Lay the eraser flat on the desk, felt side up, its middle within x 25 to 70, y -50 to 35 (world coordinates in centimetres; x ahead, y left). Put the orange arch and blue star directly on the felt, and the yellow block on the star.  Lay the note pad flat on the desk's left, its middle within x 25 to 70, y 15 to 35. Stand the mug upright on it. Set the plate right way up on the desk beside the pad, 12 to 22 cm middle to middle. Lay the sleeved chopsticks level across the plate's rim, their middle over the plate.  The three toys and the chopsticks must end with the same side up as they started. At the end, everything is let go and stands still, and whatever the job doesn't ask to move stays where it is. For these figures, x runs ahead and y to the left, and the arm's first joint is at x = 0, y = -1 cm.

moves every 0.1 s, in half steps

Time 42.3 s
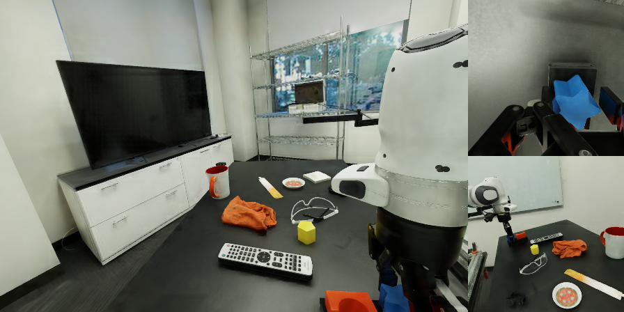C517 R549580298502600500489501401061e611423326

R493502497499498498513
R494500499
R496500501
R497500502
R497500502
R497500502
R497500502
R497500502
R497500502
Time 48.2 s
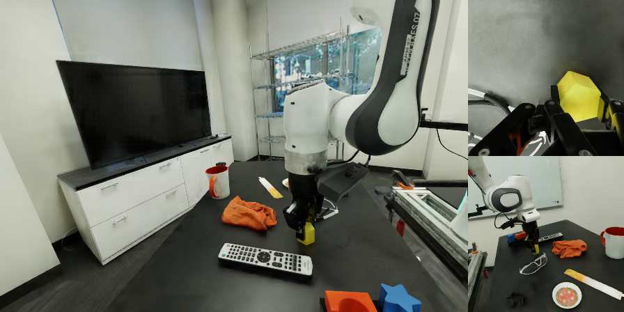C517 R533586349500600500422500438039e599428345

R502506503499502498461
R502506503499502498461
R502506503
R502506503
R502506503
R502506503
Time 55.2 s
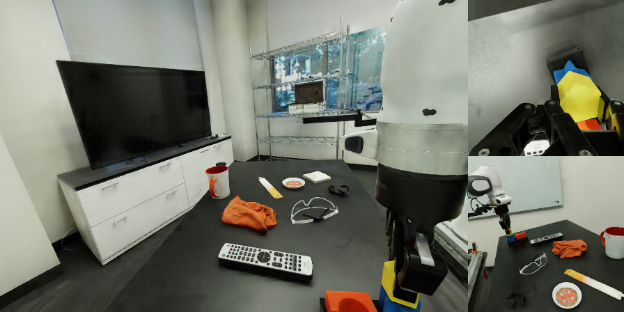C517 R548568300499600499451498413039e630422322

R496510498
R498508497
R496508498
R496508498
R496508498
R498508497
R498508497499494498490
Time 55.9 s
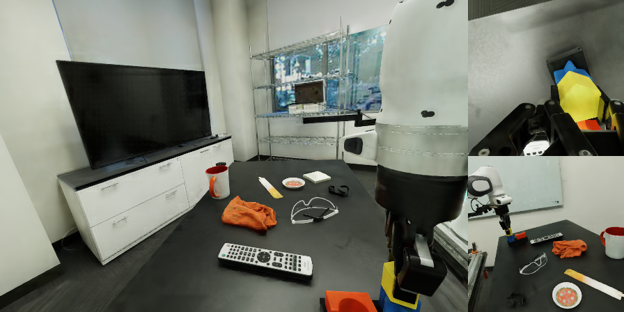C517 R548568300499600498451498413039e630421322

R498506497
R496504498
R497504500
R497504500
R497504500
R496504498
R496504498
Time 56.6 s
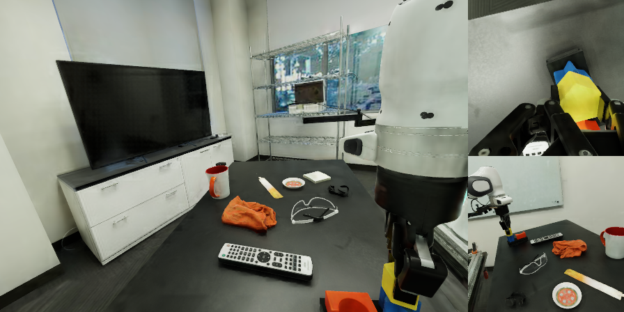C517 R548569300499600498452498412039e629421322

R496504498
R496502498
R498502497
R499502498
R499502498500498497527
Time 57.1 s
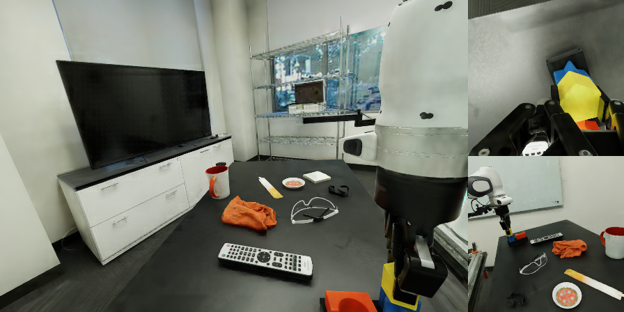C517 R548569300499600498452498412039e629421323

R499502498500498497527
R498502497500498497527
R498502497499500498521
R498502497499500498513
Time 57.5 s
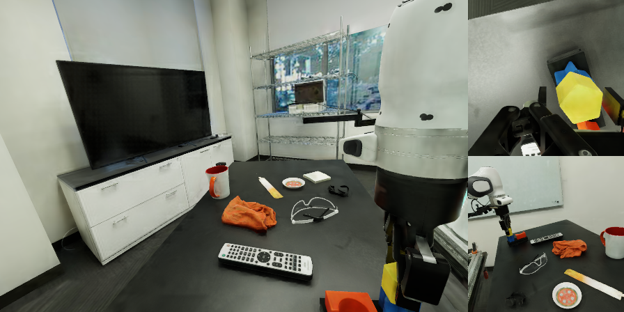C517 R549569300500600498453498412065e629421323

R496500498
R496500498
R496500498
R495500496
R497500495
R497500495
R496500498
R496500498
R496474498
R496450498
R498426501
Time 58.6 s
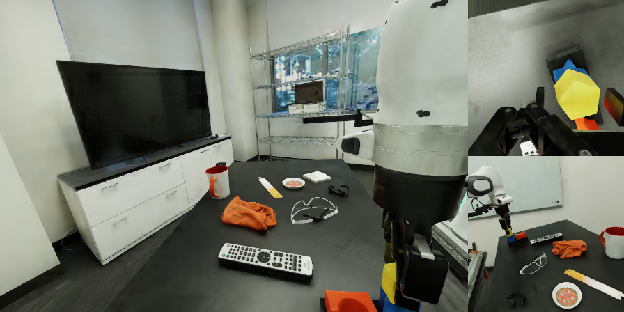C517 R548567300500600498453499412067e631422322

R502408503
R511412526500504500500
R520424549500508500500
R532448593500516500500
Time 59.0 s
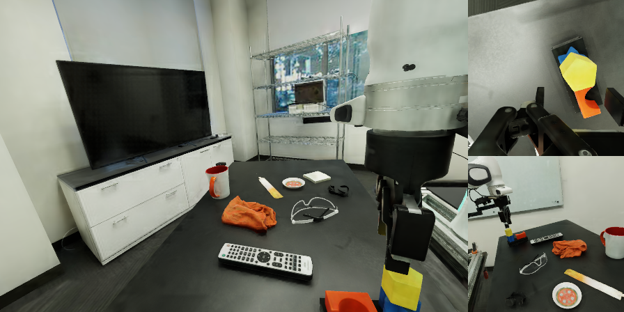C517 R547557304500600499450499413067e642423322

R542468627497522500500
R551488653497526500500
R553502666499528498500
R554510668500528500521
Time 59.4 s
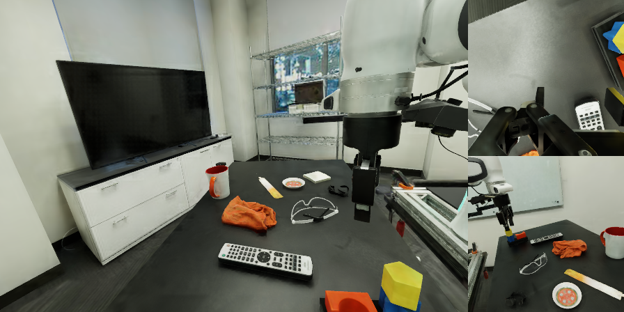C517 R551555327500600498439499421068e650424321

R554514668502528499521
R550516666500526500519
R544518665501526502510
R541520665501526502500
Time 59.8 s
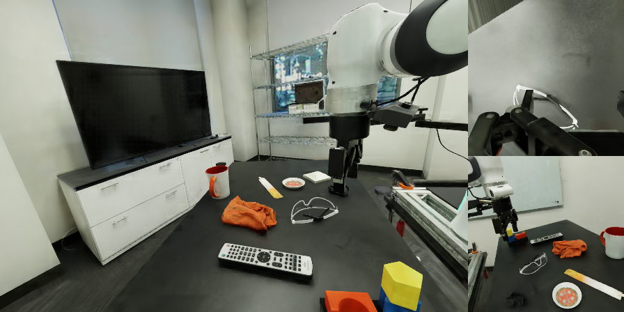C517 R558558353500600499428500431088e649424319

R540524663500526500500
R538528662499526498500
R535530662499526498500
R529530664498528497500
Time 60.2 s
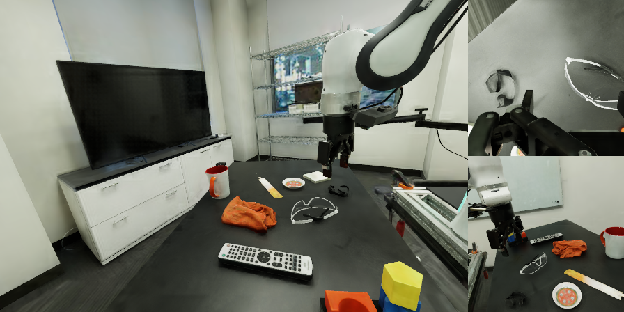C517 R565561378499600501418500442088e640422323

R525532666496528498500
R525534669496528498500
R525536672496526498500
R526540671498526497500
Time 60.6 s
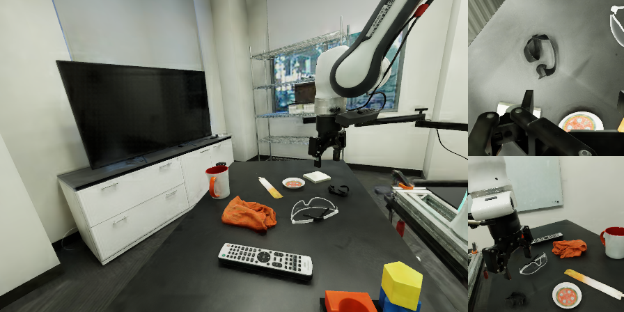C517 R570564403498600501410499456088e629421336

R525542669498524497500
R522550659498524497500
R522556651498522497500
R516566622498518497500
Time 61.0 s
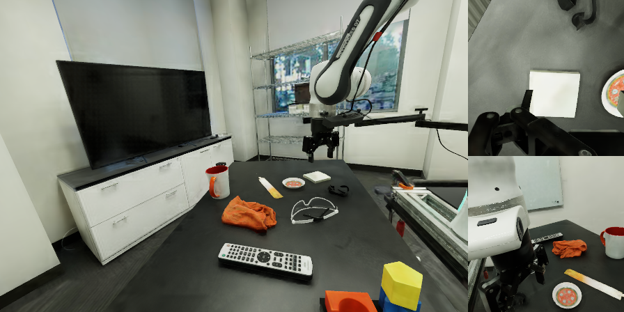C517 R574569425499600501405499468088e620424352

R509572592498512497500
R500556554496508498500
R495536528
R493516515
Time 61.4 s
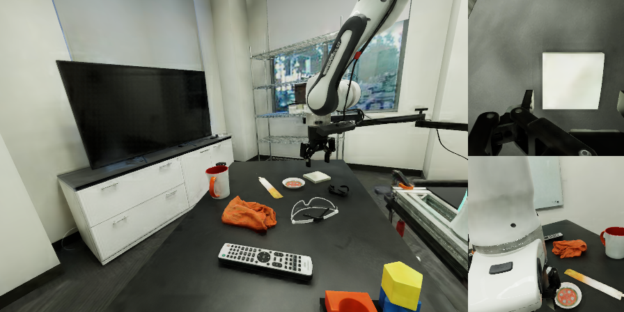C517 R575577434501600500404501471088e614428362

R496502508
R496498505
hold
hold
hold
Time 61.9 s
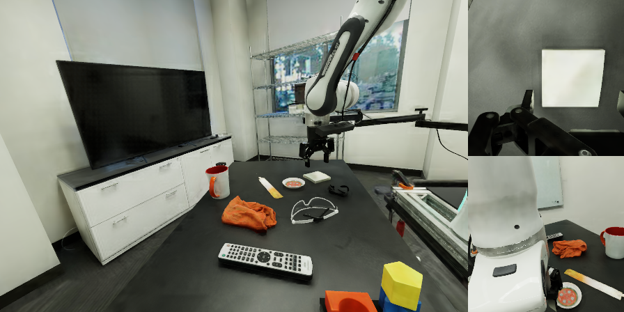C517 R575577435501600500404501472088e613428363

R497522500
R496538498500498500500
R494544499
R494550499
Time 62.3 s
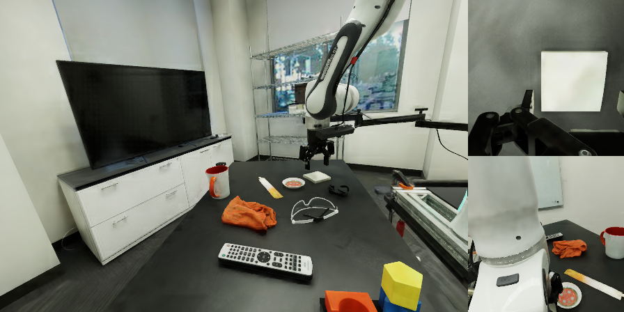C517 R575581434500600500404500471088e612430366

R494546499
R496540501
R494532502
R494528502
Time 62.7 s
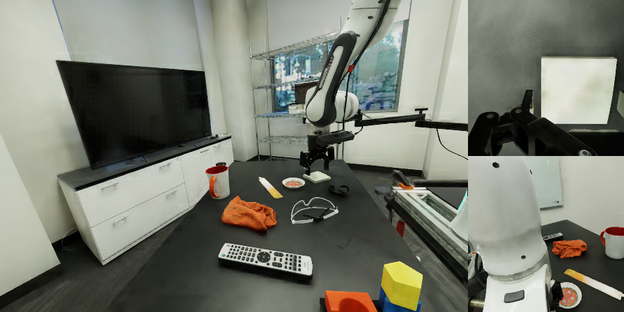C517 R575586434501600500404501471088e609432369

R494522502
R493520500
R493520500
R493518500
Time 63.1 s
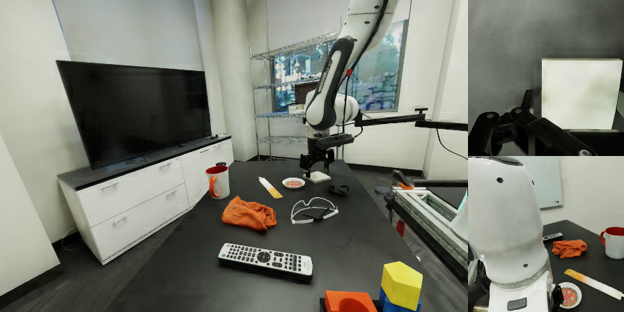C517 R575589434501600500404501471088e608433371

R492516499
R492512499
R492508499
R492504499
